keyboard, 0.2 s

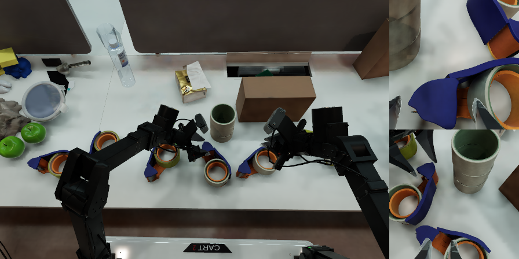R 190 644 309, -57 72 40, 59 2 81, 16. L 11 786 365, 78 63 4, 26 -26 -93, 58. Camera 852, -2 88 48, 100 3 0

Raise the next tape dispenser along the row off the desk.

R> x1 L> d7 f7
